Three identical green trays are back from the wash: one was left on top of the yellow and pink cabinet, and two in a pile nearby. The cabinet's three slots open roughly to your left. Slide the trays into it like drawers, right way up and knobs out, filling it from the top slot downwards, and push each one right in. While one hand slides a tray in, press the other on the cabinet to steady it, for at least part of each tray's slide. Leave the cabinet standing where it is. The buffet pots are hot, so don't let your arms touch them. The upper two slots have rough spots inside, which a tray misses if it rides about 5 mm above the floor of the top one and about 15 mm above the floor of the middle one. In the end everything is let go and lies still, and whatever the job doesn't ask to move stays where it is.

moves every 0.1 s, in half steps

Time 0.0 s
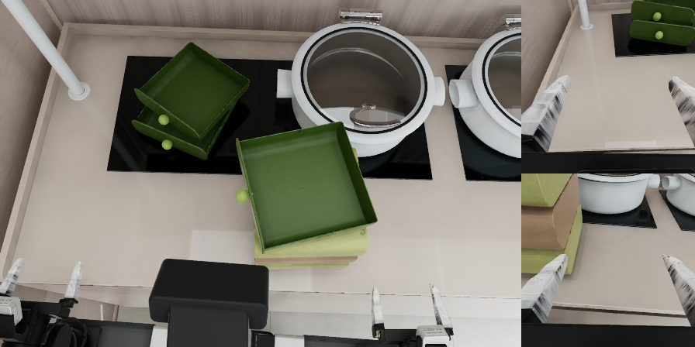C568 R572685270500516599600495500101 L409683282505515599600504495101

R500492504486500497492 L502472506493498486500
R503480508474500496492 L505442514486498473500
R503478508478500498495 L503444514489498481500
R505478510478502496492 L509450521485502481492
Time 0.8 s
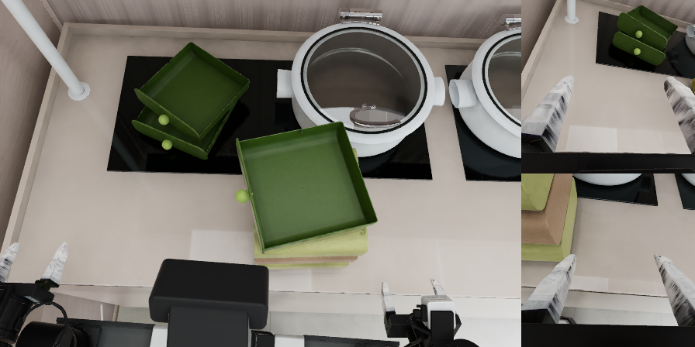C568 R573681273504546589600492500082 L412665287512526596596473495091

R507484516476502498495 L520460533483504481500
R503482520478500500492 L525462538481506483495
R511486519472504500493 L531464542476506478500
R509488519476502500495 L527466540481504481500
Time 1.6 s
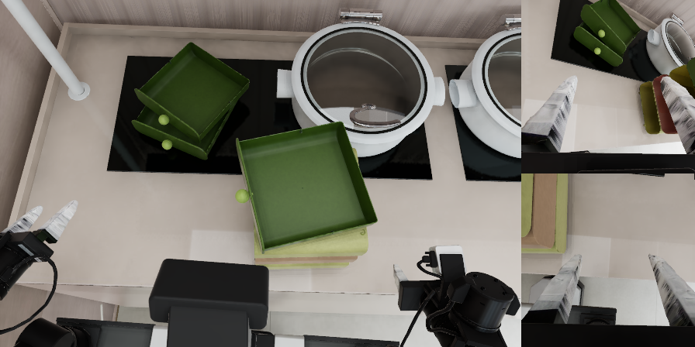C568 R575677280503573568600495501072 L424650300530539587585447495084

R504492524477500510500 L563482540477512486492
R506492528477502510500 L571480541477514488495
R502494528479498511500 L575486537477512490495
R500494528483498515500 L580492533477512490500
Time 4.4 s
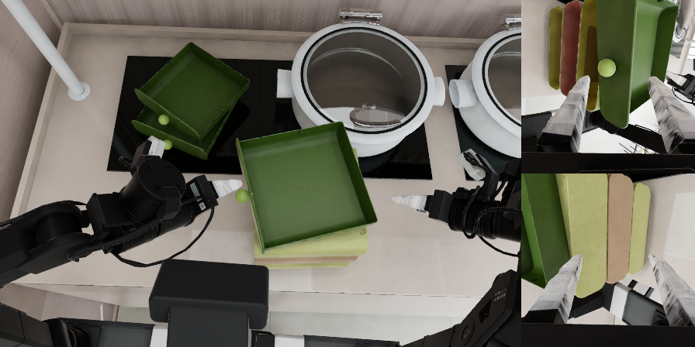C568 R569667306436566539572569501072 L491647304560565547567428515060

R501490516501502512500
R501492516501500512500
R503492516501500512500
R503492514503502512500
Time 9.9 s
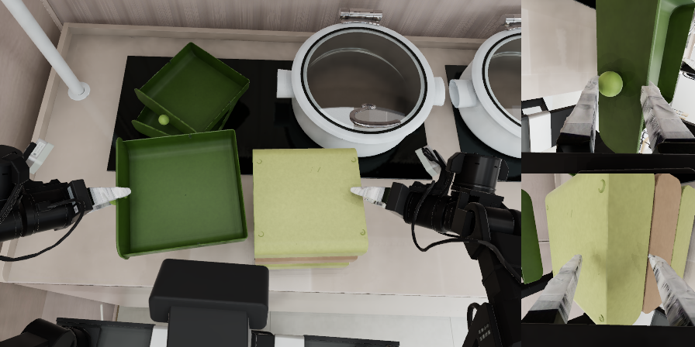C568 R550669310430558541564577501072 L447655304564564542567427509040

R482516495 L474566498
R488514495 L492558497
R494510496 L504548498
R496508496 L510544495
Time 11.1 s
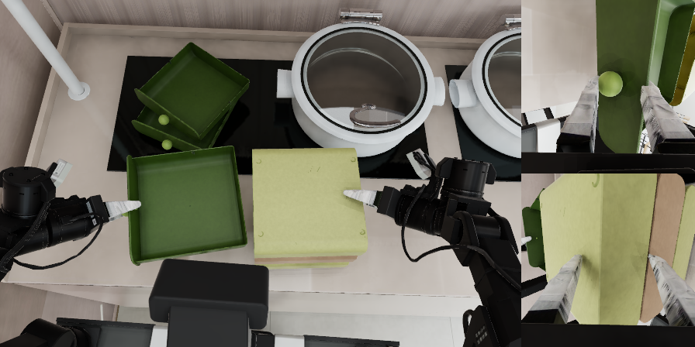C568 R548672310429556542563577504072 L447671304563565543568427511040

R496520494 L502504498
R497518492494500498500 L502504498
R497518492492500499500 L502504498
R497518492492500499500
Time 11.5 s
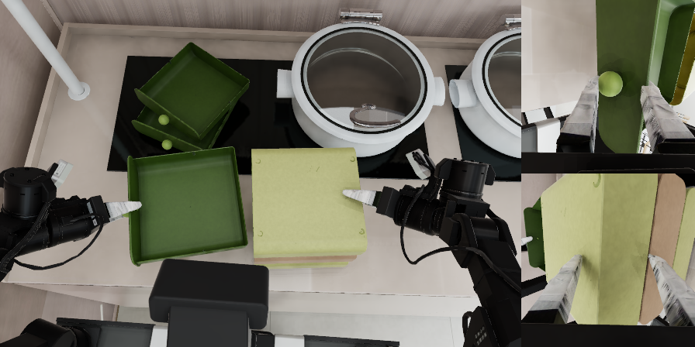C568 R548672310429555543563577505072 L447671304563565542568427511040

R497518490492500499500
R497518492492500499500
R499518492492500499500
R497518490492500499500
R497518490492500499500
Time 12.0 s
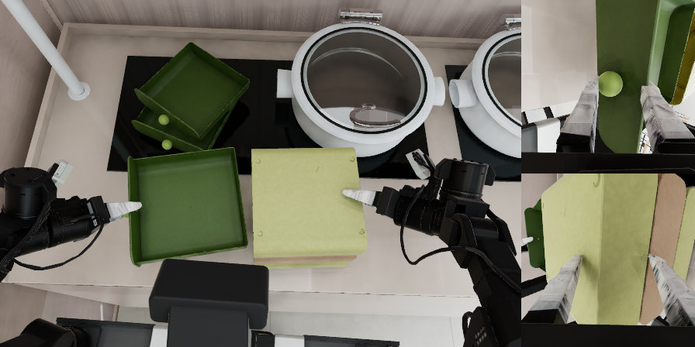C568 R548672310428555543563578505072 L447671304563565542568427511040

R499516492492500497500
R499516492492500497500
R499516492492500499500
R499516492492500499500
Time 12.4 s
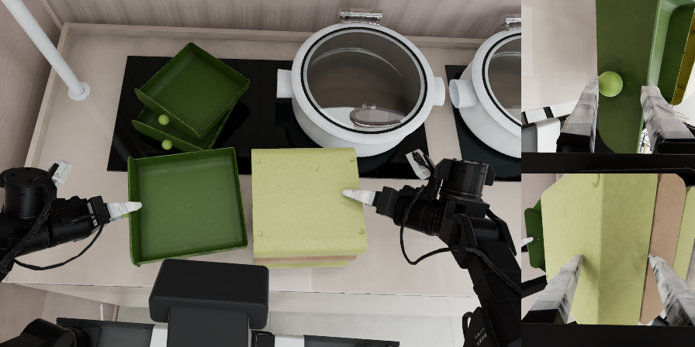C568 R548672310429555543563578505072 L447671304563565542568427511040

R499516492492500499500
R499516492492500499500 L514502497
R499514492492500499500 L530504494500502498490
R499514492492500499500 L537502485500506498490
R499514492492500499500 L533500480500506500490
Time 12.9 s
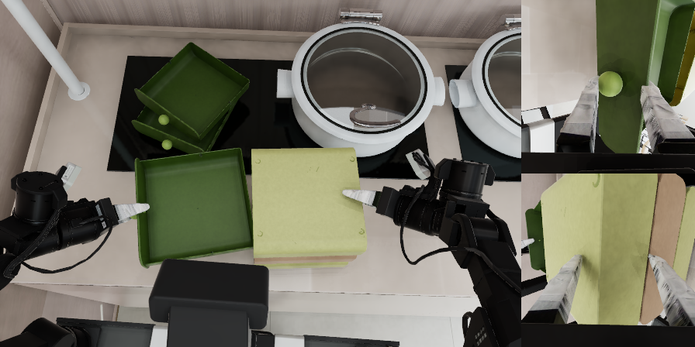C568 R548672310429555543563578505072 L451672303563565542567427512040

R499514492492500499500 L529498478
R499514492492500499500 L526498476
R499514492494500498500 L525498486
R500512494494500498500 L526498494
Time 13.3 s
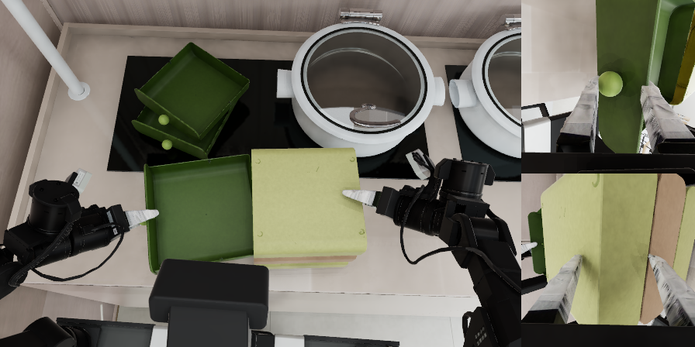C568 R548672310429555543563578504072 L455672301562566542568428512040

R500512494494500498500 L531498508500506498490
R500512494494500498500 L535502516500510500490
R500512494494500498500 L544504525498514500490
R500514494494500498500 L552504531500516500490
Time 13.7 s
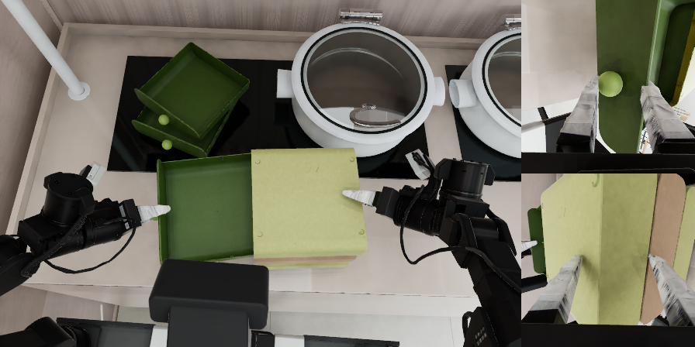C568 R548672310429555543563578504072 L461672303565565539568427508040

R500512494494500498500 L566504530498516500490
R500512494494500498500 L574506527498516500490
R500512494494500498500 L581504518498510500490
R500514494494500498500 L583506510
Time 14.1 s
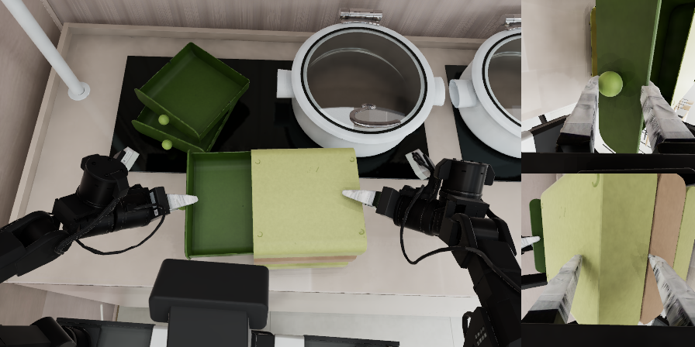C568 R548672310428555543563578504072 L472671307568564534568427503040

R500514494494500498500 L582506502
R500512494494500498500 L580504501
R500512494494500498500 L568504501
R500514494494500498500 L560502502
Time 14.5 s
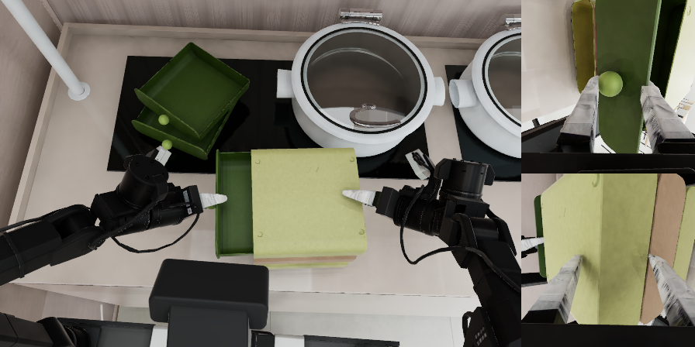C568 R548672310428555543563578504072 L486672308568565534568427503040

R500514494494500498500 L546504503
R500512494494500498500 L536504504
R500512494494500498500 L520508503
R500514494494500498500 L510508503
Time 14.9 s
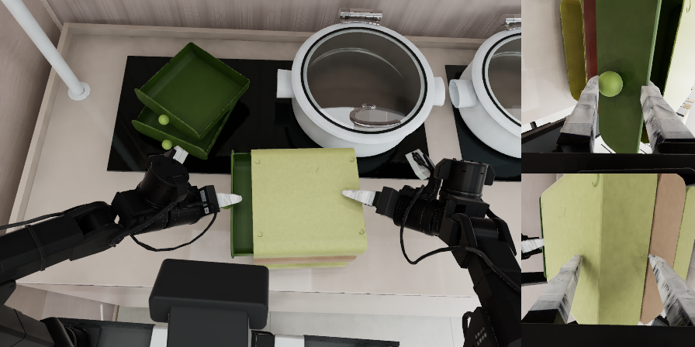C568 R548672310428555543563578504072 L492673309568565533568427503040

R500512494494500498500 L504504502502498500524
R500512494494500498500 L502502502502498500524
R500512494494500498500 L502500500500500500521
R500512494494500498500
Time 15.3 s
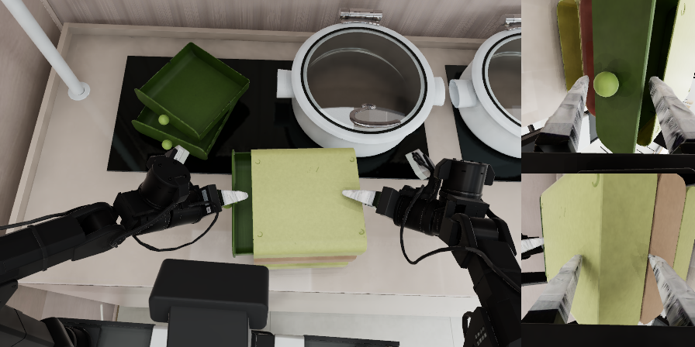C568 R548672310428555543563578504072 L493673309569564534567426503063

R500514494494500498500
R500512494494500498500
R500512494494500498500
R500512494494500498500 L486488499
R500512494494500498500 L474472500
R500514494494500498500 L466470502502500500489
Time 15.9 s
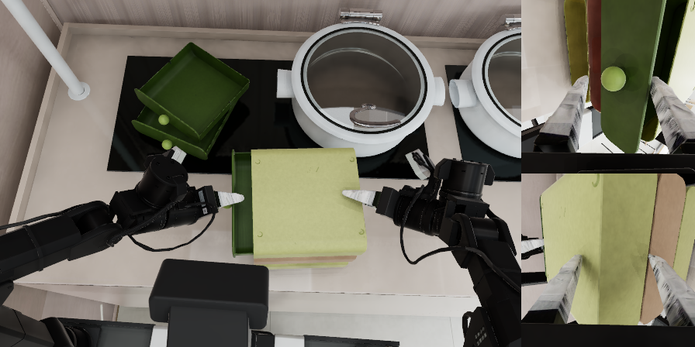C568 R548672310428555543563578504072 L490672308567566532569428504061

R500514494494500498500 L466466504504498498489
R500512494494500498500 L470490502502498500469
R500512494494500498500 L474508502502500500475
R500512494494500498500 L478520502502500500464
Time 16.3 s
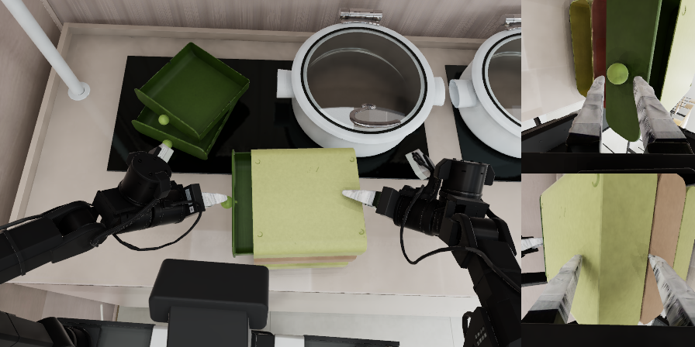C568 R548672310428555543563578504072 L485671308568566533569428503025

R500512494494500498500 L478528502502498502476
R500512494494500498500 L504518502502500502481
R500512494494500498500 L528508502502500500494
R500512494494500498500 L546502501
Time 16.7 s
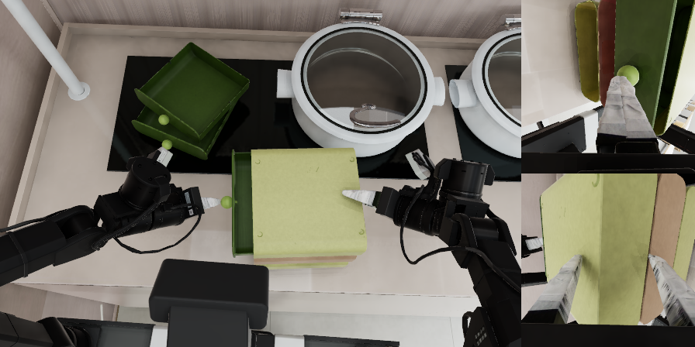C568 R548672310428555543563578504072 L486674308567565535569428502000

R500512494494500498500 L550504499
R500512494494500498500 L538506499
R500514494494500498500 L534506500
R500514494494500498500 L530504502
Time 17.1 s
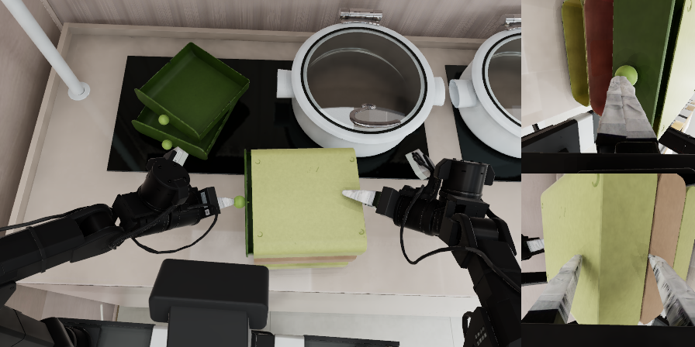C568 R548672310428555543563578504072 L492674309568565534569428501000

R500512494494500498500 L528504500
R500512494494500498500 L524504500
R500512494494500498500 L520504499
R500508494494500498500 L508504499
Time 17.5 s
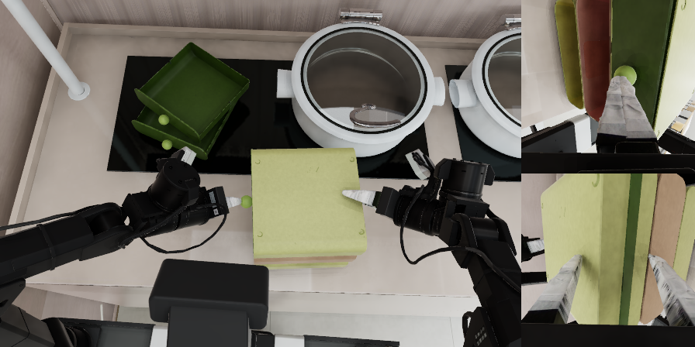C568 R548672310429556542563578504072 L495673309567565535569428501000

R500500494494500498500 L500506500
R500496494494500498500 L496504500
R498498496
hold
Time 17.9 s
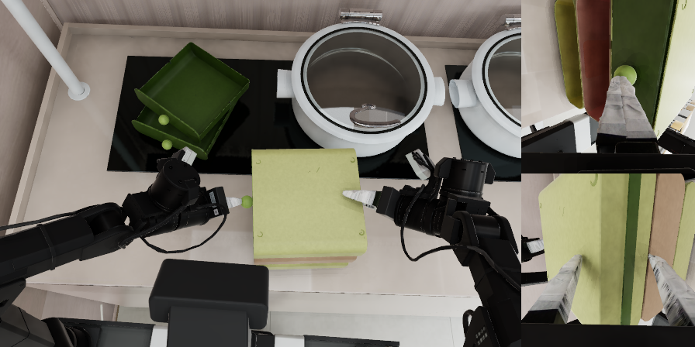C568 R548672310429557541564577502072 L495673309568565534569428501000

hold
hold
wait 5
L473498510500498500500
L443494518500496502500
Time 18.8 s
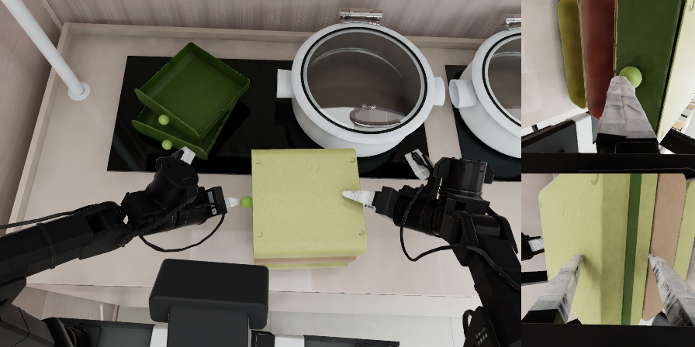C568 R548672309429558541564577502072 L493675309567566533570428502000

L422492525500492502500
L445484520502492500500
L452494533502484502514
L453506547500476504509
